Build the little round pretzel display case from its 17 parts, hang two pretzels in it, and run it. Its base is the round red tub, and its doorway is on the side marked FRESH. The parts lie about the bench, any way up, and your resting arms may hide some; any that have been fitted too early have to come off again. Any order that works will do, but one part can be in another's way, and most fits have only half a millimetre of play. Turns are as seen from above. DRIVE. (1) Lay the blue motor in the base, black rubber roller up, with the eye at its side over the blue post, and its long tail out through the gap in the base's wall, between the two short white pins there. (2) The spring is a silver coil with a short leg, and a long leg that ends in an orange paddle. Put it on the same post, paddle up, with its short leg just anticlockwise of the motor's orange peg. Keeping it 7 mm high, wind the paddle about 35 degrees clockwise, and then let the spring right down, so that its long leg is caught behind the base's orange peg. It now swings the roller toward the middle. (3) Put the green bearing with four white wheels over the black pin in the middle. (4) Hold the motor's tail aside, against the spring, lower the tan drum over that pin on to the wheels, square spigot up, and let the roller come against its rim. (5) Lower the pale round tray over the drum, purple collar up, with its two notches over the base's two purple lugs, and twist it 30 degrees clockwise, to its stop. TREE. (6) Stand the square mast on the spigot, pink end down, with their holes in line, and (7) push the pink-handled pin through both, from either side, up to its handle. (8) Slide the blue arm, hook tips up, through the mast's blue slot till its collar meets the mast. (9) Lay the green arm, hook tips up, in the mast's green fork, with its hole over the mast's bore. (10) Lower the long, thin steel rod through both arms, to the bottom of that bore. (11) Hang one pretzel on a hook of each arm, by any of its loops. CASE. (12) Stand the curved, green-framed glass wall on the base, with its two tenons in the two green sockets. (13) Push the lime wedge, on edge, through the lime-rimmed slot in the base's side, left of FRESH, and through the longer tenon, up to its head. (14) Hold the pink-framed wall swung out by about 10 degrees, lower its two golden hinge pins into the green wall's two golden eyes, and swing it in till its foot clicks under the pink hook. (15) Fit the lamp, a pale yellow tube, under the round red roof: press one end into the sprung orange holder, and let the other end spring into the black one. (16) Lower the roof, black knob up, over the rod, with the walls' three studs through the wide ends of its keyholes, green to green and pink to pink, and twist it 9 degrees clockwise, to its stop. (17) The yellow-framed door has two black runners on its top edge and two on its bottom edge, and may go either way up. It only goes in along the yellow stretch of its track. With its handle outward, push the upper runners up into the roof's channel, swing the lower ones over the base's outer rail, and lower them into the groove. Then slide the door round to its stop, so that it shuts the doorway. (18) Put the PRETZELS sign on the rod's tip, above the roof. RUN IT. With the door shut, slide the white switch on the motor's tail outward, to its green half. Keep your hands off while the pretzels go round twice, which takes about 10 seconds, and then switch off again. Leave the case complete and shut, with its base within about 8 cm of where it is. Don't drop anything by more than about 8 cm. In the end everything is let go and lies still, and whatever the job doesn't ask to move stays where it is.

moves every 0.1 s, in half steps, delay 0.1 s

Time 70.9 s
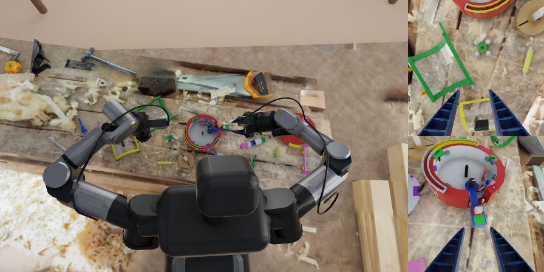C573 R539809352428568511498483598040e617729293 L444785339518597518515515402044e395713276

hold
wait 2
L518526505494498496500e509516517
L559586512483496487500e530548552
L590636508475496484500e553572576
L574618497478498492500e550560562
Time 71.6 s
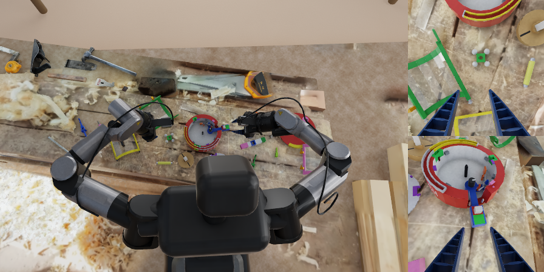C573 R539809352428568511498483598040e617729292 L452796340524597511517507402044e398718281

L534556496490500499500e526526528
L508510505
L498498504
hold
hold
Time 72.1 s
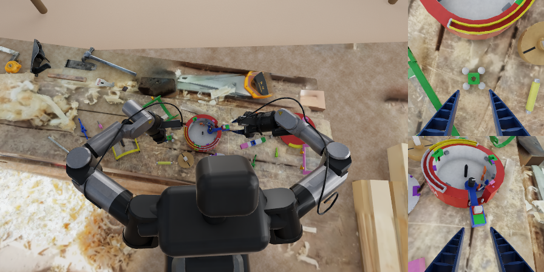C573 R540809352428568511498483598040e617729292 L459807340525597504518500402044e404725288

L504524504e506512502
L516568507e517538511
L520582501e521544512
L511548493e512526505
L500512498
hold
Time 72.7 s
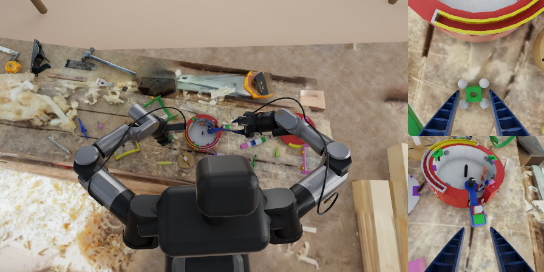C573 R540809352428568511498483598040e617729292 L461819341525597504517500402044e407731290

hold
hold
L500500500500500500460
L500500500500500500460
L500500500500500500470
L500500500500500500479
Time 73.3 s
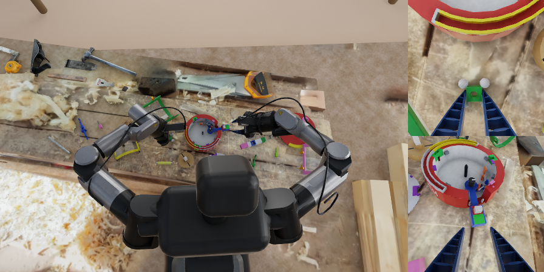C573 R540809352428568511498483598040e617729292 L461819341525597504518500402022e406731290

L500500500500500500479
L500500500500500500479
L500490500
L500480500
L500472502
L500472502
L500472502
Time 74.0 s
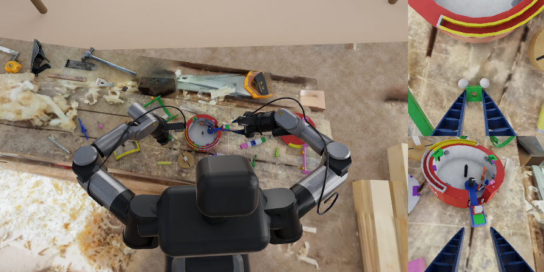C573 R540809352428568511498483598040e617729292 L461816341525597504517500402022e406730290

L500474502
L500482502
L500492500
hold
hold
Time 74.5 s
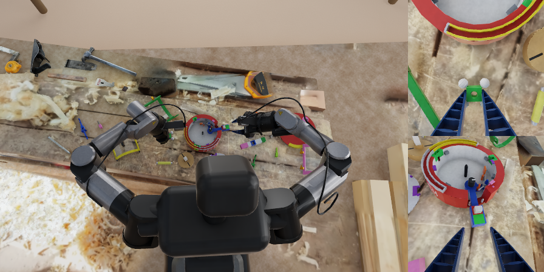C573 R540809352428568511498483598040e617729292 L461811341525597504517500402022e405727290

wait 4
L522484502498496496490e505490508
L570448503493488491490e522466532
L602418501489484489490e539444547
L588428498491490491490e535448541
L538468499e517474517
L508496501
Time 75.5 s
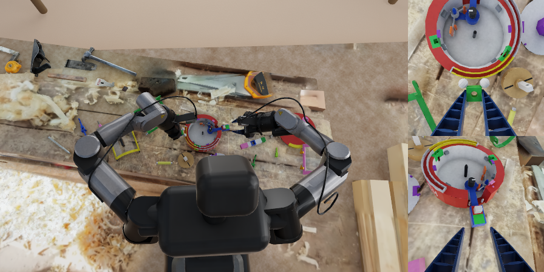C573 R540809352428568511498483598040e617729292 L478798341532595500527491404022e411719297

hold
hold
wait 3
L514508503500498502490e509506509
L547522515504496506490e538518529
L589536522505494508490e573530547
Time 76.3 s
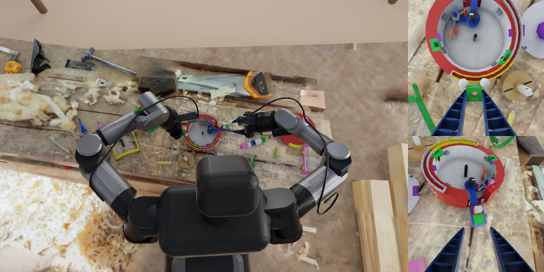C573 R540809352428568511498483598040e617729292 L479798341531595500528491404022e412718298

L617540522509494509490e594536553
L615534516510494507490e593532543
L582522508508498505490e566520527
L534508504e527508510
L506502502
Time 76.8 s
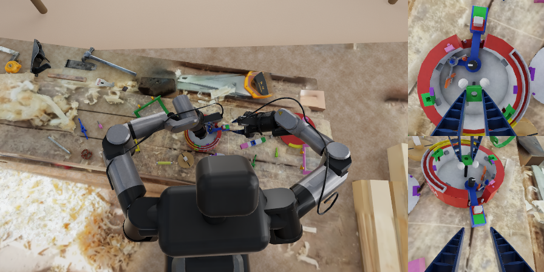C573 R540809352428568511498483598040e617729292 L503806346524597509534500406022e432726309

hold
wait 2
L498502500
L496506500
L496512500498500500490
L496514500
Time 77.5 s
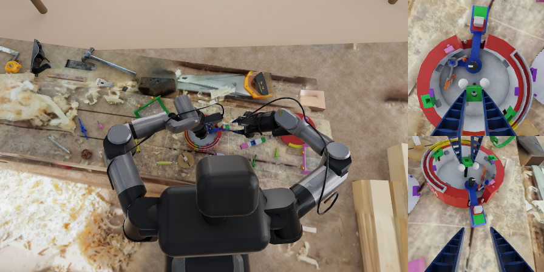C573 R540809352428568511498483598040e617729292 L503807346524597509534500406022e433726309

L498516498
L500518498
L500518498
L500514498
L500512500
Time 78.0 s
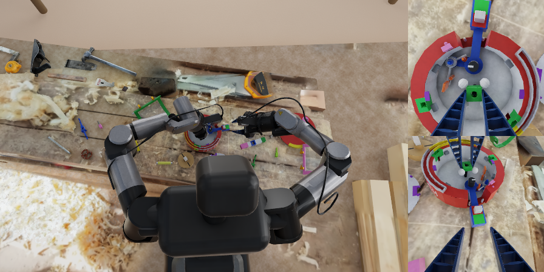C573 R540809352428568511498483598040e617729292 L503811346524597508534500406022e433728309

L500512500
L500512500
L500510500
L500510498
L500510498
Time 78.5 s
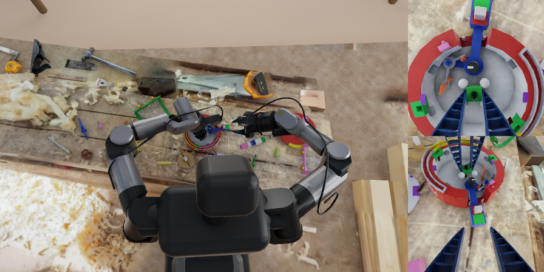C573 R540809352428568511498483598040e617729292 L503813346524597508534500406022e433729309

L500508500
L500508500
L500508500
L500510500
L500510500
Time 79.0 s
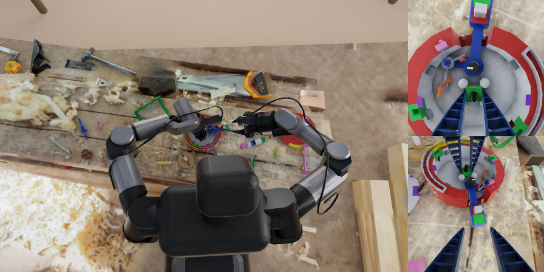C573 R540809352428568511498483598040e617729292 L503815346524597508534500406022e434730308

L500510500
L500510498
L500508498
L500506500
hold
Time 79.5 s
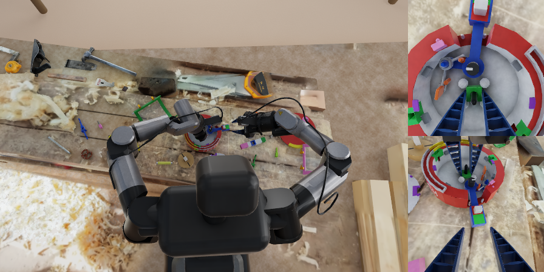C573 R540809352428568511498483598040e617729292 L503816346524597508534500406022e434731308

hold
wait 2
L500502498500500500518
L500502500500500500518
L500500500500500500515
L500500498
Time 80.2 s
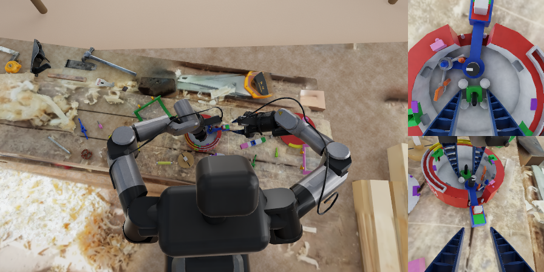C573 R540809352428568511498483598040e617729292 L503817346524597508534500406036e434731308

L500500498
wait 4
L496488500
L492476499
L494474502
L496472502
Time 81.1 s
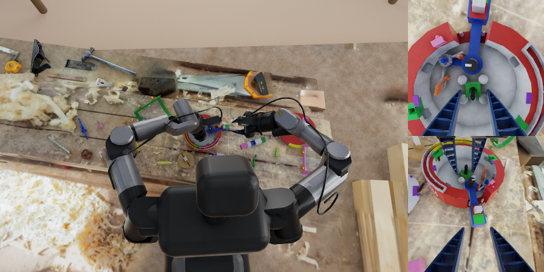C573 R540809352428568511498483598040e617729292 L502815345524597508534500406038e433730308

L494470500
L494468502
L494468500
L496472500
L498482502
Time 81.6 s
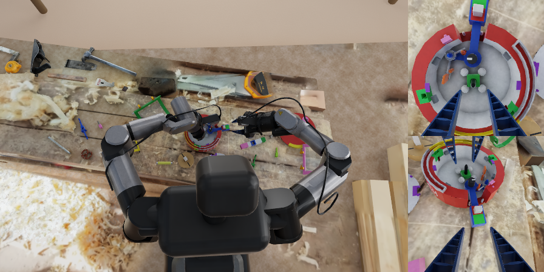C573 R540809352428568511498483598040e617729292 L500808345524597508534500406038e430727308

L500492502
L500496502
L502496502
L502496502
hold
hold
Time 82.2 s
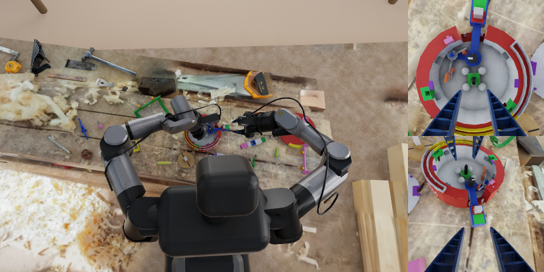C573 R540809352428568511498483598040e617729292 L500807345524597508534500406038e430725308

hold
L496498498500504502500e500498500
L489494491500514502500e492492497
L479488482500528502500e480484495
L468486472502538504500e473476490
L460486465502542504500e467474488
L459484461500546502500e467472486
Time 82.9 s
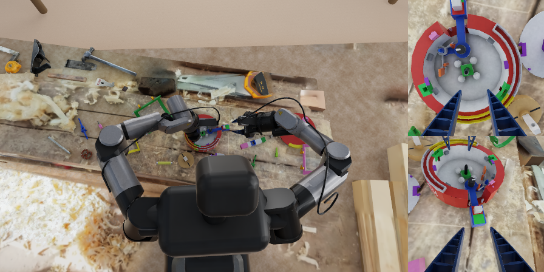C573 R540809352428568511498483598040e617729292 L496804341523597504511501401038e426722307

L461484461500544502500e467472484
L465486463500540502500e473476486
L472488468498532500500e479482488
L481494481498518500500e487488491
L493498491500506502500e494494498
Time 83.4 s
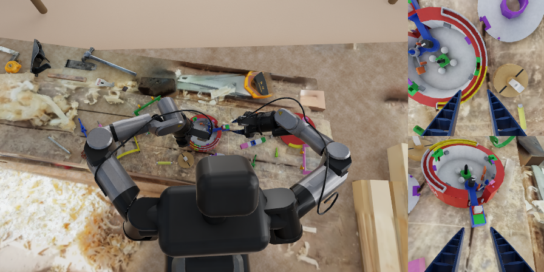C573 R540809352428568511498483598040e617729292 L488800332523597495477500403038e419716303

L498502498
hold
hold
hold
L498502496500506500500e498500498
L495502486500518500500e496498498
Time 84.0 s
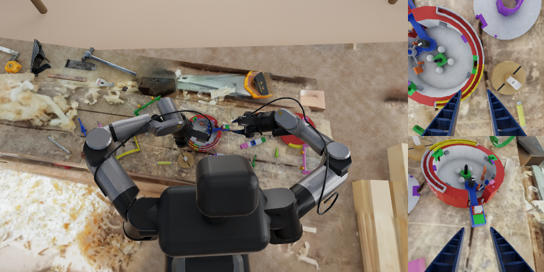C573 R540809352428568511498483598040e617729292 L487800331522597495475500403038e419716303

L490500471500532500500e492496495
L485500461498544500500e490494493
L483500455498552500500e492492495
L481500453498554500500e492492493
L481498453496554498500e490492493
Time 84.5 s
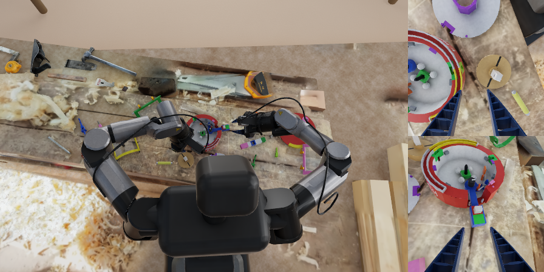C573 R540809352428568511498483598040e617729292 L484800323519597487441500419038e417715302

L483498457496548498500e492494493
L486498467498536498500e492494495
L491498479498522498500e494496496
L495498492498508500500e498498498
L496498498
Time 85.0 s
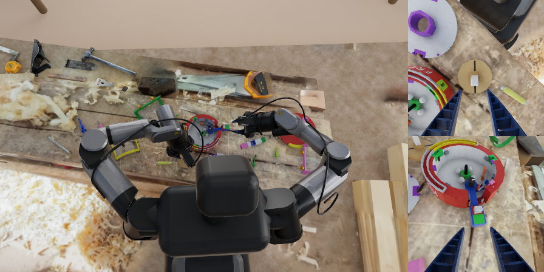C573 R540809352428568511498483598040e617729292 L481800314515597479418500443038e416714301

hold
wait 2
L502522498e504512502
L511566491e513536509
L513578483e517544511
L507544484e512526507
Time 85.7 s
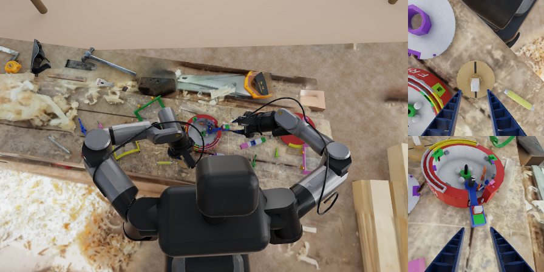C573 R540809352428568511498483598040e617729292 L482805314515597480418501443038e417716302

L502512496
hold
hold
hold
L502502500500500500462
L502502498500500500462
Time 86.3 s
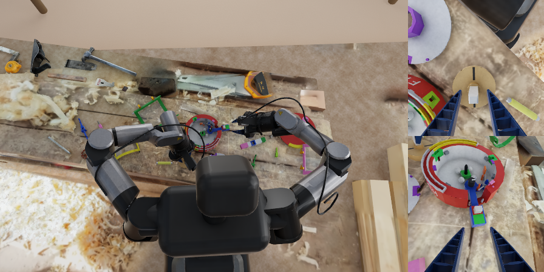C573 R540809352428568511498483598040e617729292 L483810313515597478418500443032e418719302

L502500498500500500476
L500500500500500500488
L500500500500500500488
L500500500500500500488
L500490500
L500480500
L500472500
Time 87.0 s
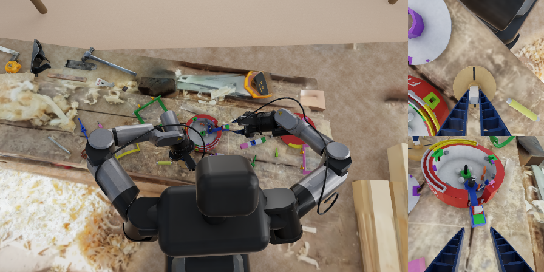C573 R540809352428568511498483598040e617729292 L483810312515596478418500443013e418719302

L502470504
L500472504
L500472504
L500482504e502478502
L502490504e504482502
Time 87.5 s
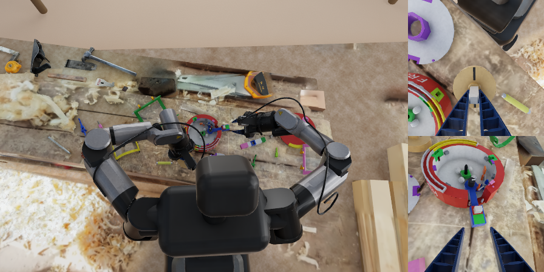C573 R540809352428568511498483598040e617729292 L483804312515596478418500443013e417716302

L498498504
hold
hold
L503470518498490504490e508488505
L511416543489470507490e521468512
L522398550488466505490e525462514
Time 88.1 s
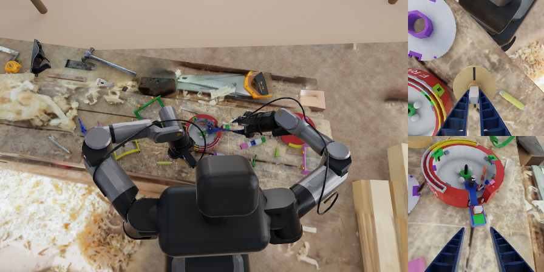C573 R540809352428568511498483598040e617729292 L483799314514596476422496438013e418713303

L518440531496484500490e516478507
L506484506
hold
hold
hold
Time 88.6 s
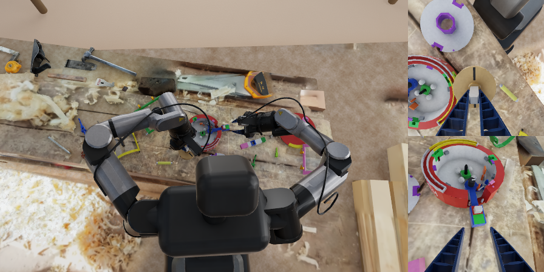C573 R540809352428568511498483598040e617729292 L485789319516595474429493430013e421708304

hold
L509502513502494500490e508504505
L533512546504478500490e527512516
L560526583508460499490e550522528
L575534604510448499490e564530531
L573536603508448499490e570530529
L562530585506456498490e563526523
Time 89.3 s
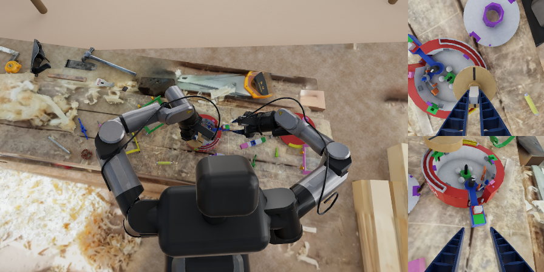C573 R540809352428568511498483598040e617729292 L497794336522596486454497411013e431713309

L538520553504470498490e541518513
L519508521502488498490e518508505
L506504506
hold
hold
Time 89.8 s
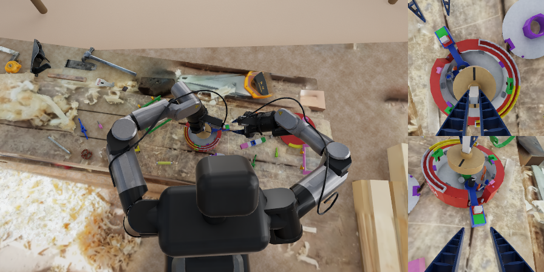C573 R540809352428568511498483598040e617730293 L503797346525597492470500405013e438716312

hold
R482518505
R469534508498500498500
R472528502
R479518507
R479518511
